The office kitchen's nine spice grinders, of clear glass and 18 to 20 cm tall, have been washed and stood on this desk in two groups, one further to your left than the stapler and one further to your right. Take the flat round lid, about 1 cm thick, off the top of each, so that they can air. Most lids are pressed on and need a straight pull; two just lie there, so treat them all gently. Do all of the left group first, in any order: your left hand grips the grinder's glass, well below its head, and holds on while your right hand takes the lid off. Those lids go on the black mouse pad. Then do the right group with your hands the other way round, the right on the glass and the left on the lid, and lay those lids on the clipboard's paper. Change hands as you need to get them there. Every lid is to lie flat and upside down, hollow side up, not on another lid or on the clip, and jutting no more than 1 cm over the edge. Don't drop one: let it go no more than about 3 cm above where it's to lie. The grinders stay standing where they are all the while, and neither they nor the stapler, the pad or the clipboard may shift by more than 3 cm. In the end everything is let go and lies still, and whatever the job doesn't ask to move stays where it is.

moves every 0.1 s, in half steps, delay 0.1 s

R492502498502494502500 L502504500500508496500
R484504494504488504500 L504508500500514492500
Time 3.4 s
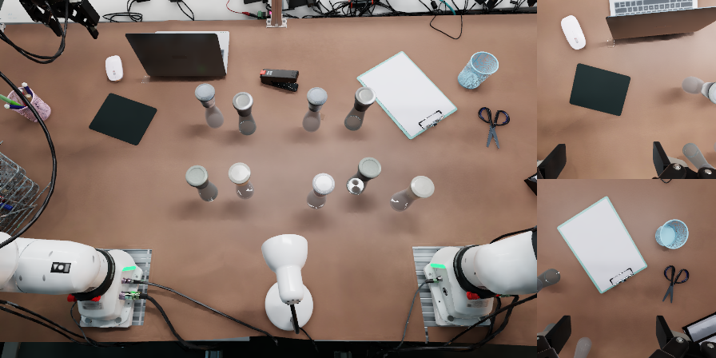C571 R643651410504600496600496503089e642596295 L385658398498600496600502490089e381592281

R456512485506480508500 L512522502500524484500
R431518474508472512500 L520532505499532478500
R433514470508476512500 L518530503499528480500
R423512460508476514500 L520534505497526482500
R419512454508476514500 L524536505497528480500
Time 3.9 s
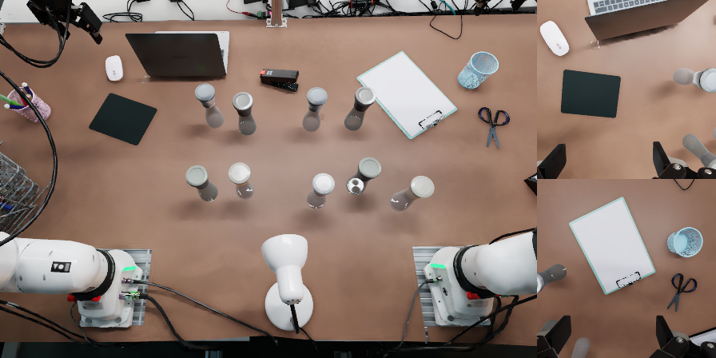C571 R635655409501600498599499516089e641595292 L387663398505600495597494475089e380593282

R411514451510474516500 L528540507497530478500
R431510458508482512500 L522530507497522482500
R429512458508482512500 L520530507497522482500
R425514456508480514500 L522532505497524482500
R413518455508476516500 L526536505497526480500
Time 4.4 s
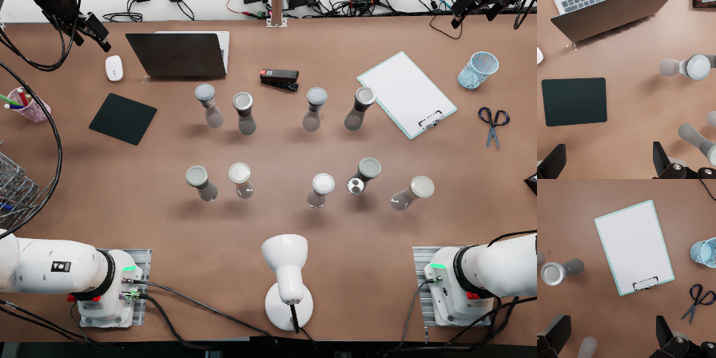C571 R622658404496600501596503527089e641593286 L391669398513599491591485462089e380593285

R431512460508482514500 L522528503499520482500
R429512458508482512500 L522530503499520482500
R425512458508480514500 L524532501499522480500
R413514453508478514500 L526536501499526478500
R431510460508482512500 L520528503499520482500
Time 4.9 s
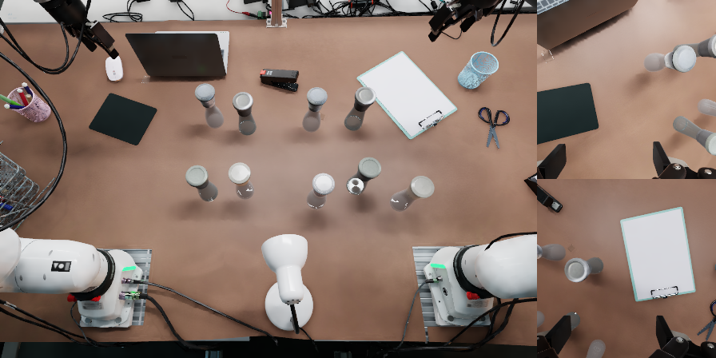C571 R609662399490600502592508538089e641592281 L394675398520597486583475450089e380595289

R429512458508482512500 L520530503499520482500
R425512458508480514500 L524532501499522480500
R417514453508478514500 L526536499499524478500
R435510460508482512500 L522528499499518482500
R431510460508482512500 L522530497499520482500
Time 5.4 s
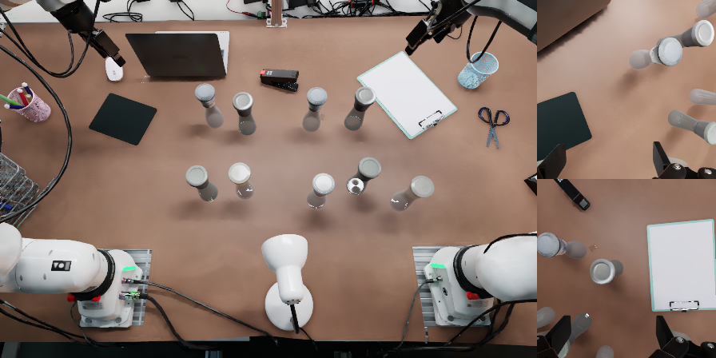C571 R595666394485599503587511549089e640591277 L398682397527594481573467440089e380596292

R427510458508482514500 L524530495499522480500
R417512453508480516500 L528534491499524478500
R435508460506484512500 L524526493499518482500
R433508460506482512500 L524526489499520480500
R429508458506480514500 L526526487501522480500
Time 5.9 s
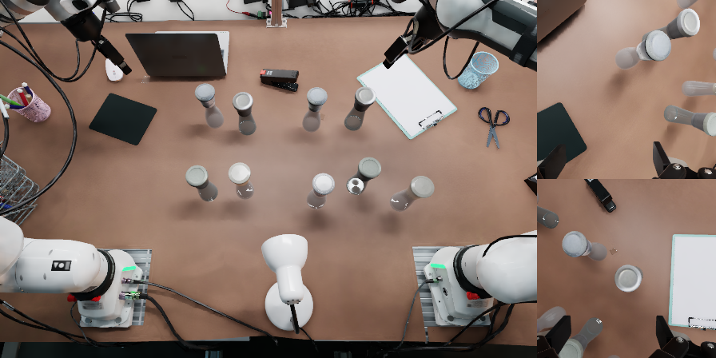C571 R581670388480598504580514558089e639591275 L401688396533592477562461432089e380597296

R417512455508478516500 L530530485501524476500
R435508462508484512500 L526524487501518480500
R433510460508484512500 L526526485501518480500
R429510458506482514500 L527528483501520480500
R421510454508480514500 L531530481503524478500
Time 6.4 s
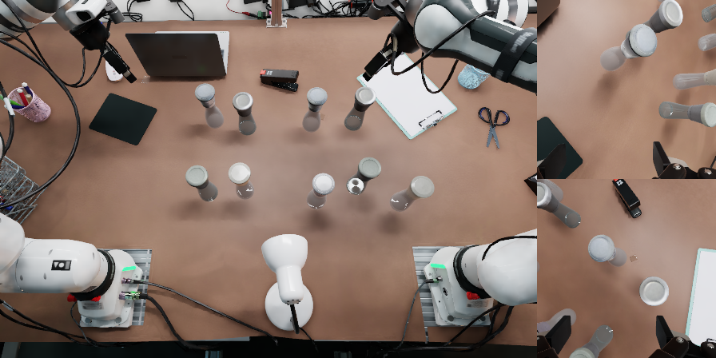C571 R568674383475597504573516567089e638591275 L404694394538588472549455425089e380599298

R439506462506484512500 L526524485503518480500
R435508462506484512500 L527524483503518480500
R429510462506482514500 L527526483505520478500
R419514460508480514500 L531530479505522476500
R435512468506484512500 L527524483505518480500
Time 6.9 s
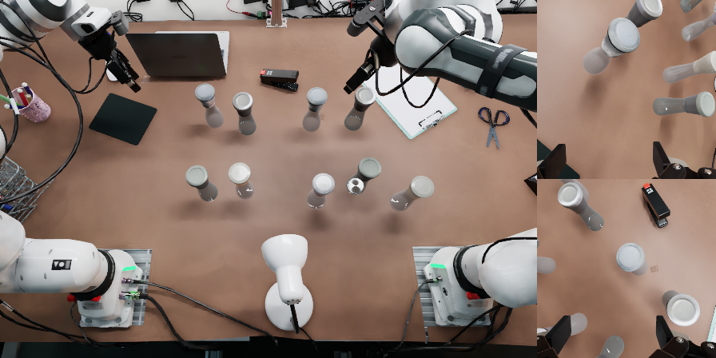C571 R554677376469595503563518576089e637591274 L408700389543584467532452419089e380600300

R431516468506484512500 L527526483505518480500
R425518470506482512500 L529526481505518480500
R413522467506480514500 L531528477507520476500
R429518474504484512500 L527522481505516480500
R427520474504484512500 L525524479507516480500
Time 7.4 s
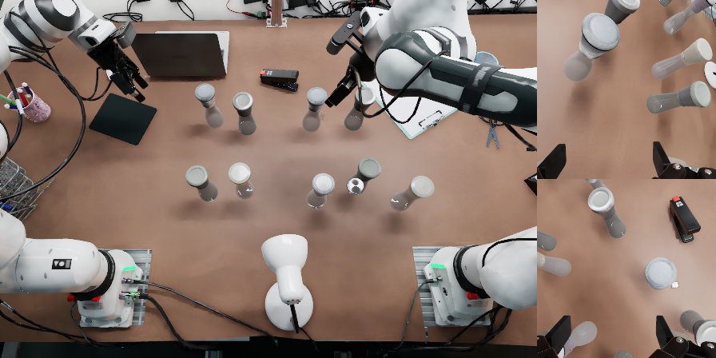C571 R541681369464593503553519583089e635591275 L411706385547580463517450415089e379600302

R423520472506482512500 L527524477507518478500
R413522467506480514500 L529526473509520476500
R429518474504484512500 L525520477507516480500
R427518472504484510500 L527522475507516480500
R423518472506484512500 L529522473507516478500
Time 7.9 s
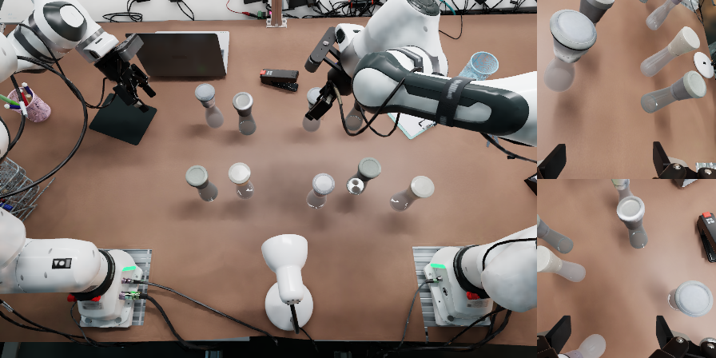C571 R530685364460591501544519588089e632592277 L414710381550577460504452412089e379601302

R411518467506482514500 L531524469509518476500
R427514474506484512500 L525520477507514480500
R425516474506484512500 L525520475507514480500
R419516476506484512500 L527520471507516478500
R407516471506482512500 L529522467509518474500
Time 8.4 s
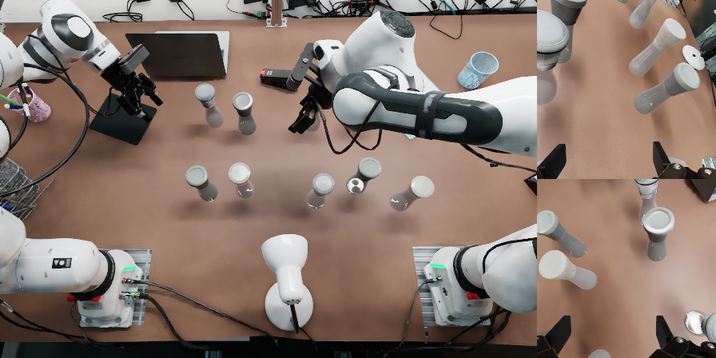C571 R517690357455589500534517593089e628593280 L418715375553573456488455411089e379601303

R421512478504486512500 L525518473507514478500
R417512475504484512500 L525518471509514478500
R415514475506484512500 L527518469509514478500
R405516471506482514500 L529520465509516476500
R419510478504486512500 L525516471507512480500
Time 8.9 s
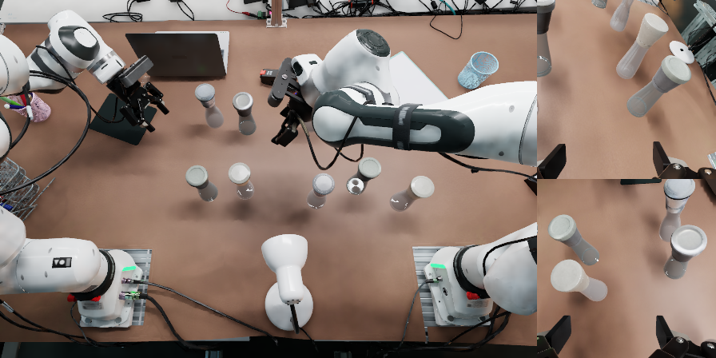C571 R505693351452588498525515596089e623595283 L421718369556569453474461412089e379601303

R417512475506484512500 L525516471509512478500
R413514475506484512500 L527518469509514476500
R403516471508482514500 L529520463511516474500
R419512478504486512500 L525516469509512480500
R417514475504486512500 L527518467509512478500
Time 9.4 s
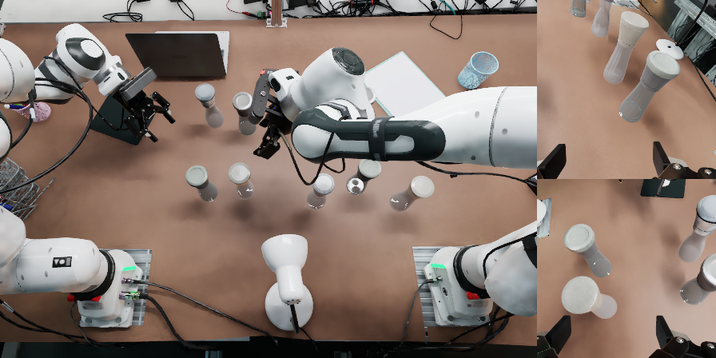C571 R491698344448585496513512598089e616598288 L424722362558564450460469414089e379602304

R413514475506484512500 L529518465509514476500
R403516471508482514500 L531520459511518474500
R419512476506486512500 L527516469509512480500
R415516475506484512500 L529518465509514478500
R413518475508482512500 L531518461509514476500
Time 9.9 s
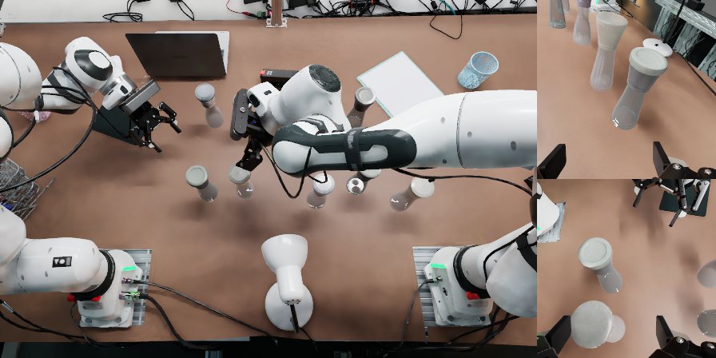C571 R478702338444583494503509600089e609602292 L428726355559560446448478418089e380602305

R405518471508480514500 L533522457511516474500
R419514478508484512500 L527518465509512478500
R425516482506486510500 L529518465509512480500
R432514486508486510500 L529516467509512480500
R436510488508486510500 L529516469509512482500
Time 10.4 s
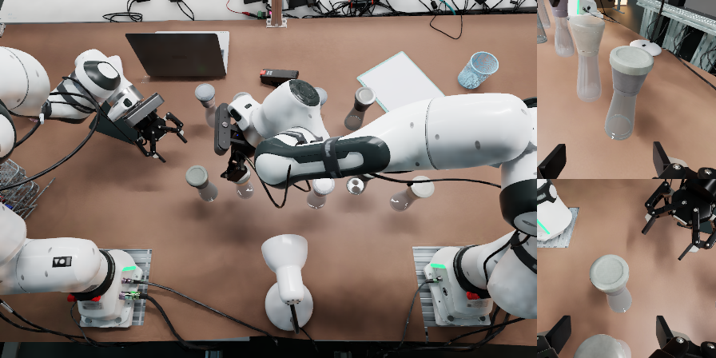C571 R467706333441580491494506600089e603607295 L431729348560556443438487422089e380603306

R442508490508486508500 L527516471507510482500
R448506492508488508500 L525514477506508484500
R460502497506492506500 L518508485504504488500
R466502499506492506500 L518508489504504490500
R470500501506492506500 L520506489504504490500
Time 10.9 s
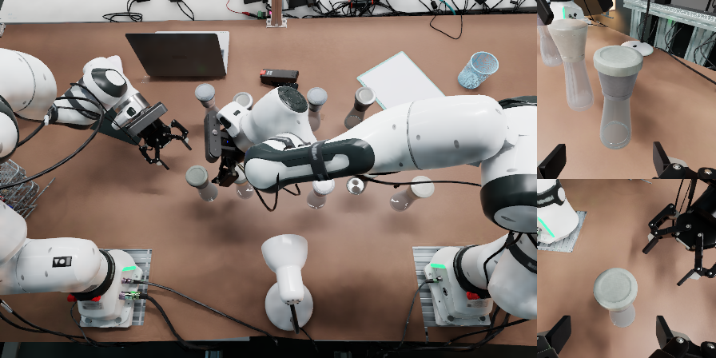C571 R461708330439579489487504599089e599611297 L434732344560554440432494427089e381603307

R472500501506492506500 L522508487504504490500
R472500501506492506500 L522510485502504490500
R472502501506492506500 L523512483502504490500
R474502501506494506500 L520510485502504490500
R478500503506496504500 L518508489502502492500e490504506
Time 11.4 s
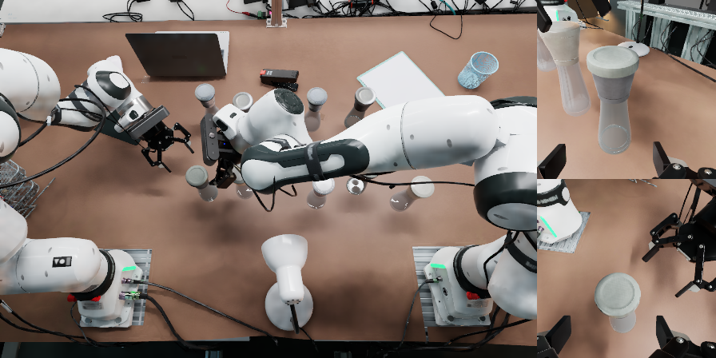C571 R458710329438578488483502599089e597613298 L436733341559552438429497430089e381604308

R482496505504496504500 L516504494502500494500e490502504
R484494506504496504500 L512502496502500494500
R484494506 L506500496
R486494504 L504502496
R488496506 L504502496
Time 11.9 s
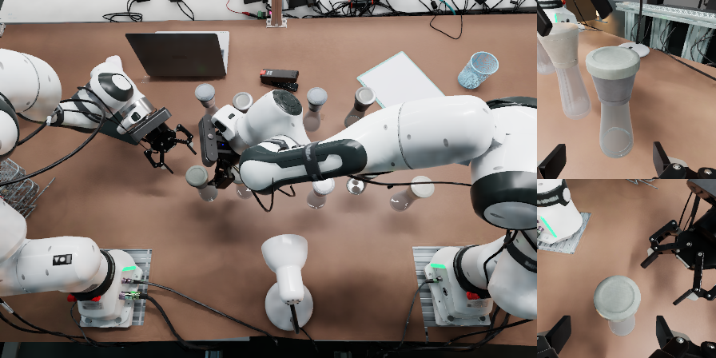C571 R457710329438577488482501598089e597613299 L437733341559552438429499430089e380605309

R492498504 L506502496
R496500504 L504500498
L504500500
L504498502
hold
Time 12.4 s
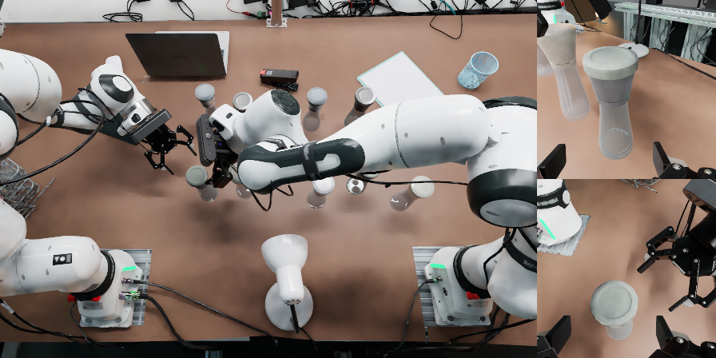C571 R455709330437577488482500598089e596614300 L437734340560551438428500430089e380605309

hold
hold
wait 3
R498504498 L512510486
R494508498 L527522473
R486518496 L541536453
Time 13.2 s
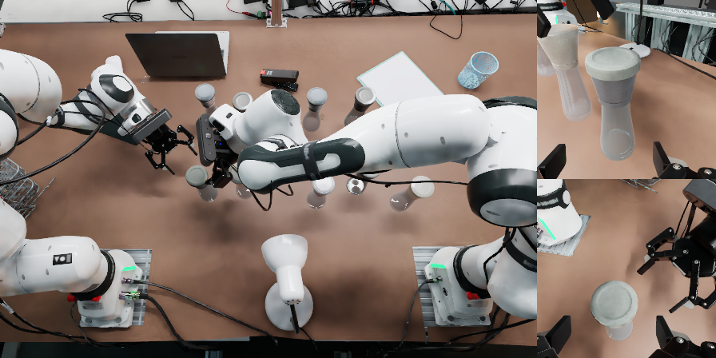C571 R455709330437577488481500598089e596615300 L438734340560551439429500430089e380605309

R476526493 L552546440
R474524493 L542538449
R466528491 L540536451
R460532491 L539534453
R460534491 L535530461e502508510
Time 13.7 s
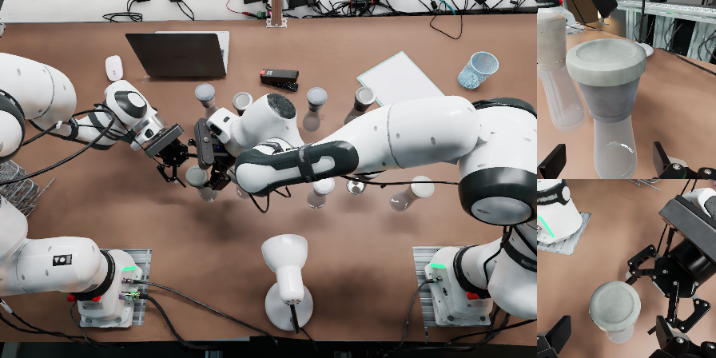C571 R453713329437577487480500598089e594617301 L446741332561551439429500429089e382606310

R460534493 L529526465e498508510
R466528495 L519518477
R472520497500506498500 L508510488
R478512499500506498500 L502504496
R484508500500506498500
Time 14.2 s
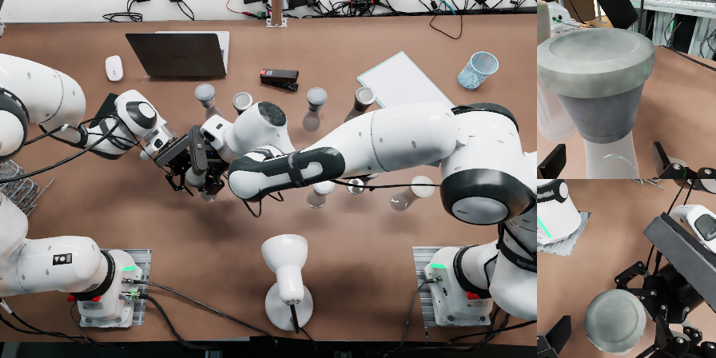C571 R448718327437577487480500598089e589622302 L451745326560551439428500430089e382607312

R488506500
R490504500 Le484502504
R492504500 L502500498500498502460e484502504
R492504500 L498502498498498502460
R492504500 L494502496498500502460
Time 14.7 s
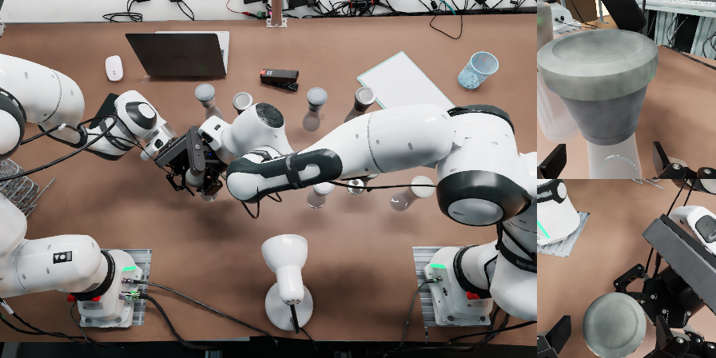C571 R447719327437577487480499598089e588623302 L452744327561551440429502429073e381607312

R492504500 L494504496498502504460
R494504500 L496504498498502504460
R496502500 L498502498500502504460
L496502498500504502460
L496504498500504502460
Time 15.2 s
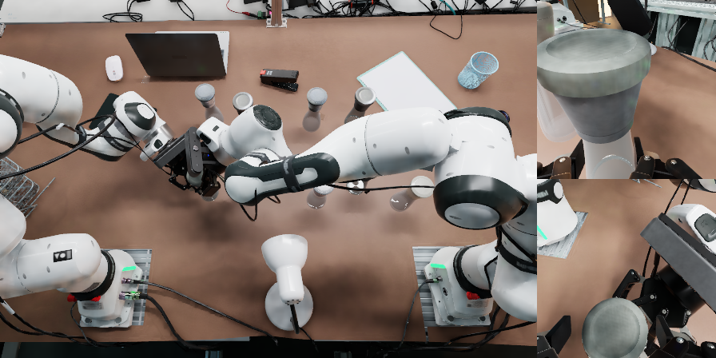C571 R446719327437577489482500598089e587623301 L452744326561551440430501429052e380607312

L496504500
L496504500
L496504500
L496504500
L496504500
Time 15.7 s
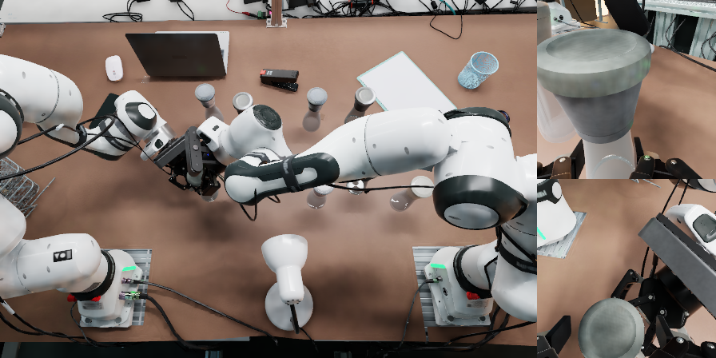C571 R446719328437577489482500598089e587623301 L452744326560551439429500430052e380607312

L496504502
R500500498498500500460 L496504502
R500500498498500500460 L498504502
R500500498498500500460 L498504502
R500500498498500500460 L498504502
R502500498500500500460
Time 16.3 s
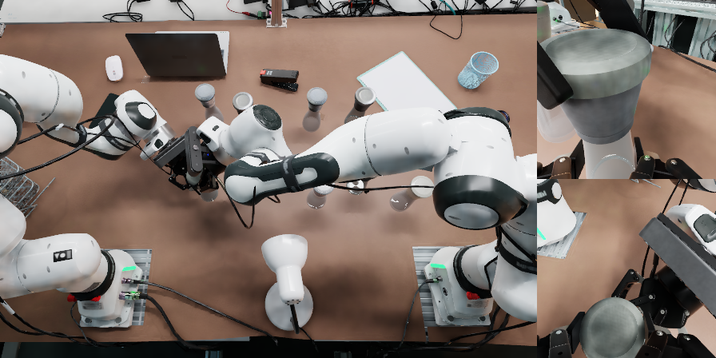C571 R446719328437577489482500598064e587623301 L451744326560551438428500430052e380607312

R502500498500498500460
R502500498500498500460
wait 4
R502498498 L498506500
L498508500
R502494498 L498508500
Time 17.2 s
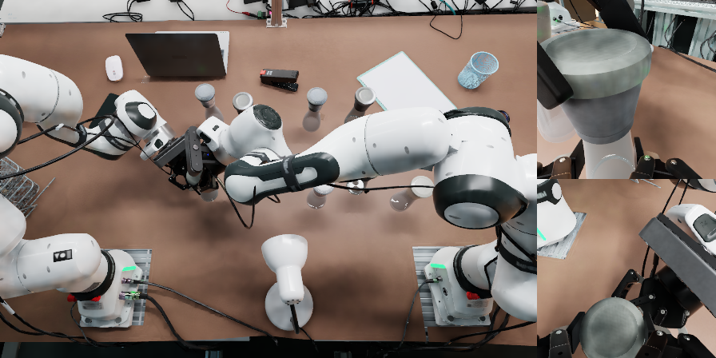C571 R446719327437577489482500598064e587623301 L451744326560551438428500430052e379607312

R502492498 L498508500
R502488498 L498508500
R502486498 L498508500
R502480498 L498508500e482508509
R502476498 L498508500e480508509
R502468500 L500510502
R502464500 L500510504
R502462500 L500510504
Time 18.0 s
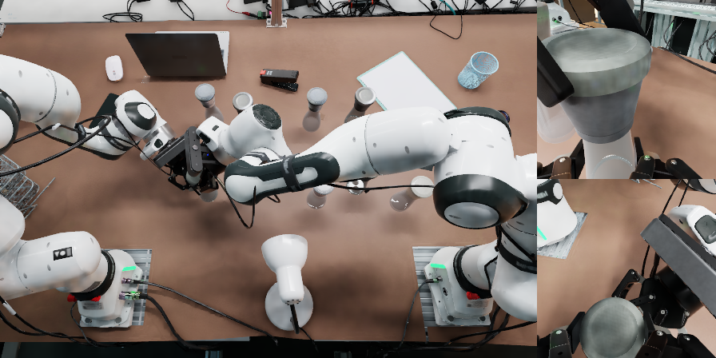C571 R446719327437577488482500598064e587623301 L451744326560550438428499430052e378608313

R502458500 L500510504
R502452500 L500510504
R502448502 L500510504e480506505
R502444502 L500510504e476508507
R502440502 L500510504
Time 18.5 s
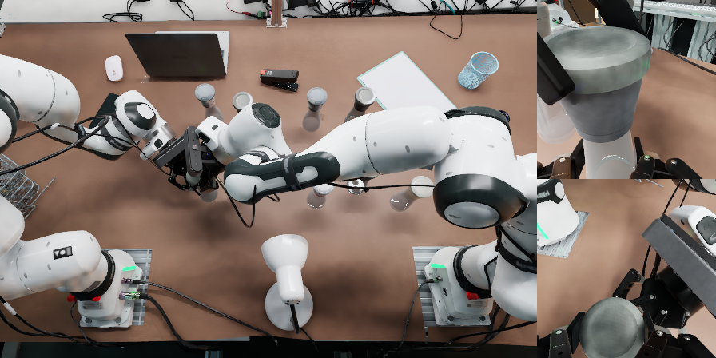C571 R446719327438577488481500598064e588623301 L451744326560550438428499431052e377608313

R500440502 L500510504
R502448502 L500510504
R506468498 L502510504
R508484498 L502510504
R510492498 L502510504
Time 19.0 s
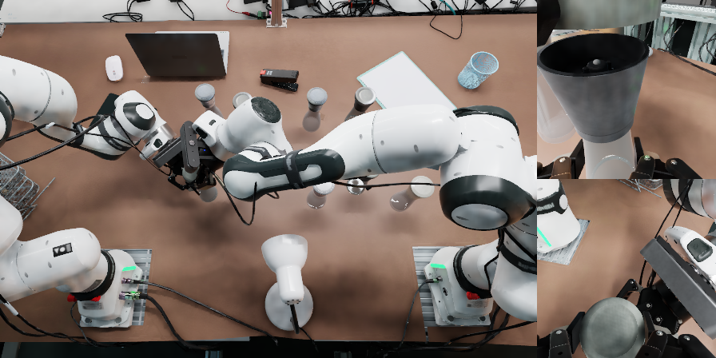C571 R445712327437576488480499598064e589621300 L451744326560550437428499430052e374609314

R508492500 L502510504
R508492500 L502510504
R508494500 L502510504
R508498500 L502510504
R506502500 L502510504
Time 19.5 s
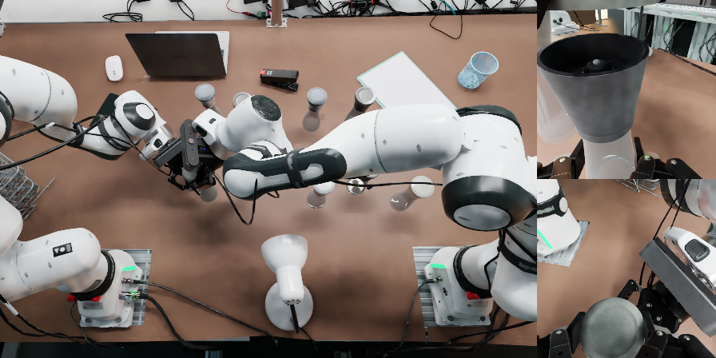C571 R446711328437577488481500598064e589620300 L451744326560550437428499430052e374609314

R504504498 L502510504
R502504498 L502510504
L502510504
L502510504
L502510504
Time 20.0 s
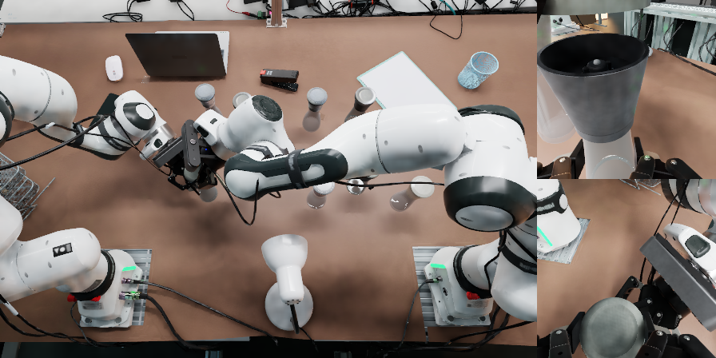C571 R447711327438577488481500598064e590620299 L451744326560550437428499430052e374609314

L502510504
L502510504
L502510504
R498496502 L502510504504498502538
R496492502502500502490 L502510504504498502538
R496488502504498504490 L489498518504498502538
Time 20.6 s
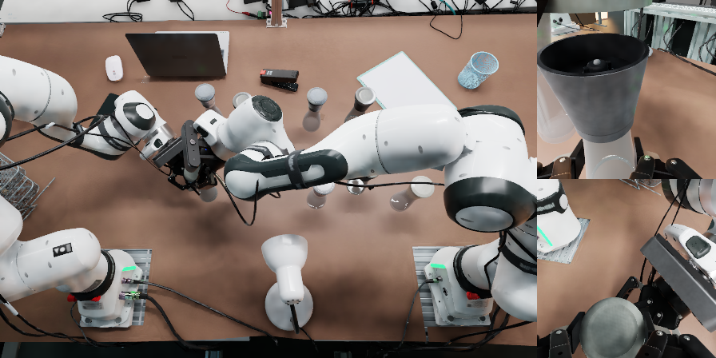C571 R447711327438577488481500598064e590620299 L451744326560550438428499430055e374609314

R496484502504498504490 L477482527504498500530
R494478506510494506490 L463456541500500498518
R490474508514492508490 L452438557500500498506e475480471
R490476508514490510490 L454432553e477478469
R484476514520484515490 L456420553494500494500
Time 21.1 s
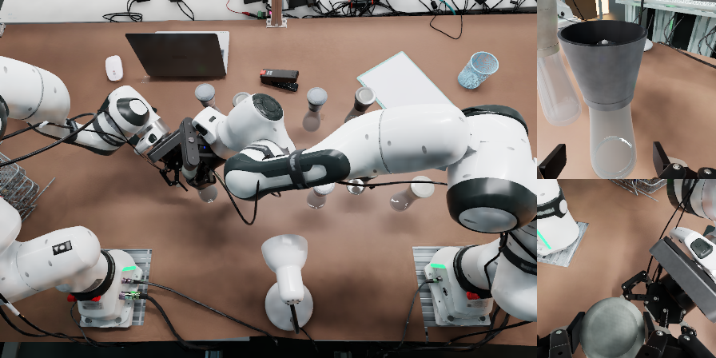C571 R446707328436576490480496598064e590619299 L445744332560552439429499430089e371609314

R479476519524480517490 L461410547490500492500
R479478521524480517490 L467412543488500492500
R471480531527478521490 L467410547484500490500
R463482539531474523490 L464408549480500487500
R467494533523480519490 L475426537482500489500
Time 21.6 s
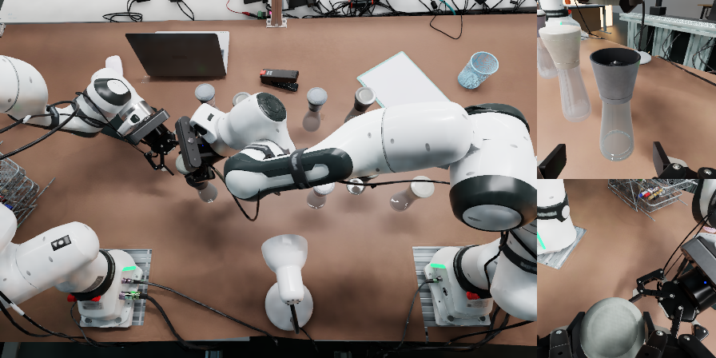C571 R443702331430571494471480594064e591619300 L436733341563545437430497428089e365610313

R461498537525478521490 L475430539480498485500
R451494543529476525490 L477432539475498481500
R443490548533474529490 L473426541471496477500
R438490554535474533490 L469424547471496473500
R438490558537476533490 L467424545471496469500
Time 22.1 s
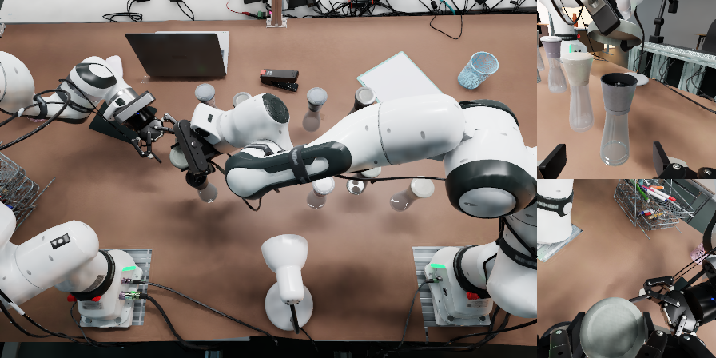C571 R438699335424564497461458582064e591623305 L429724347568532434432492427089e360613315

R438490560537476533490 L467422543473496465500
R440490560537478533490 L469420539475494461500
R440488560539480535490 L471420539477494459500
R444488562539480535490 L475418537477492459500
R446490564537482537490 L477414539477492457500
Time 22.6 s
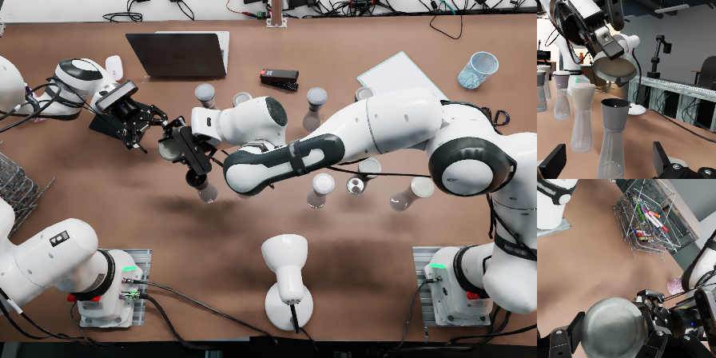C571 R430698340415552498457433561064e589634314 L421716352573509432433491426089e350623321

R452490567537484537490 L483412541477490457500
R458490571533488535490 L487416540479490459500
R468492569525494529490 L491424538483490465500
R472492567521496527490 L497428532485490468500
R476490563521496527490 L499428528487492470500
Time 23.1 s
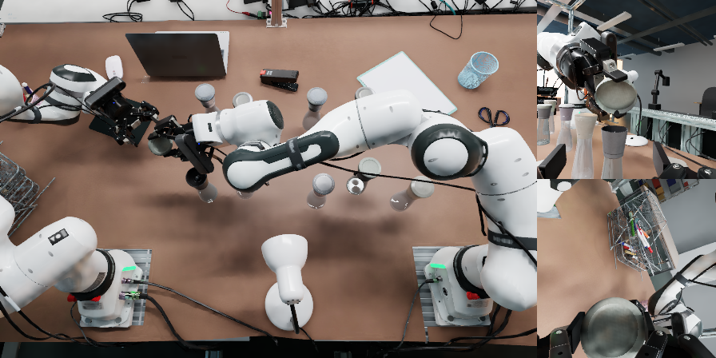C571 R423697343408539496463415538064e588649322 L416709355575486435434494425089e343632323

R480488559519496525490 L501428524487492472500
R488494560513500520490 L503434524491494476500
R496498562509502518490 L507436520493494480500
R498498558508502516490 L512438516495494480500
R500496556510502516490 L516436514493494480500
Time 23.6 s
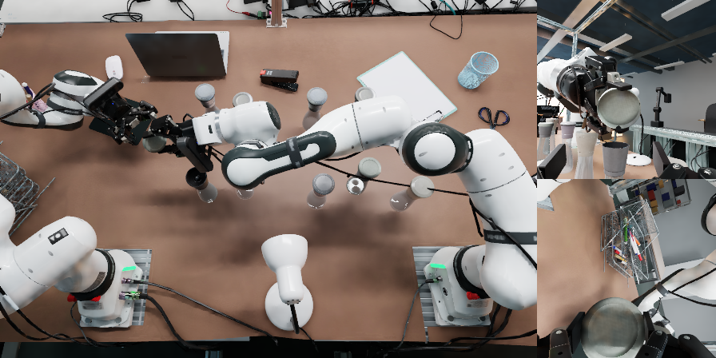C571 R420696345405531494469409526064e587659324 L415706356574475438435495424089e341636325

R502498556508502514490 L516438512495494482500
R504500554504504512490 L514442512494494484500
R506502554502504510490 L514444512496494486500
R508502552500506508490 L512444512498494486500
R508502552500506506490 L512446512498494488500
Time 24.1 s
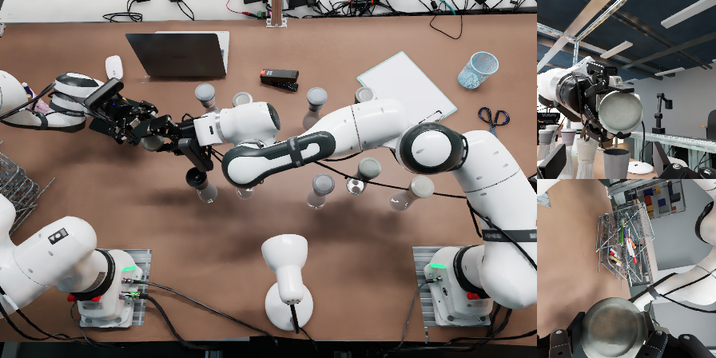C571 R419696345404527494472406521064e587663325 L416704356574471439436495424089e340637325

R508502550498506506490 L512446512498494488500
R509504544498504506490 L512446512498494488500
R505508528 L510454508500496490500
R502508510 L504468504
R498506496 L500482500
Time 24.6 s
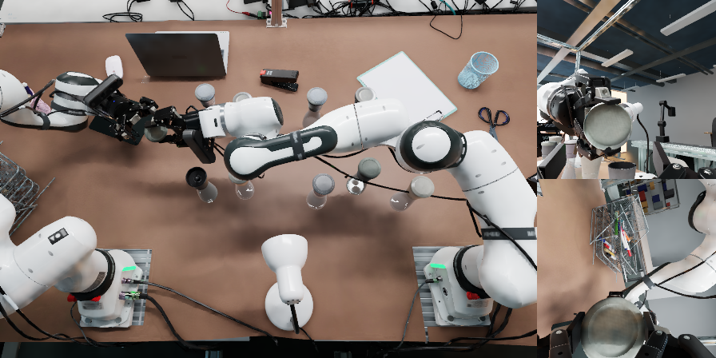C571 R420696353403524496476406522064e589666327 L417699358573466441437498423089e341637325

R496498490 L498490498
R496494490 L498496496
R496494492 L500498496
R498498494
L502504498
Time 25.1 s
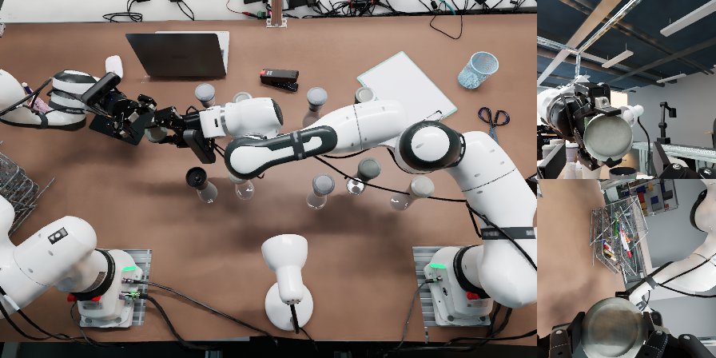C571 R420696352403524495476406523064e589667327 L417697357573466441437498422089e341636324

L502504500
L502506500
L502506502
L502506502
L502506502
L500506502
L500504502
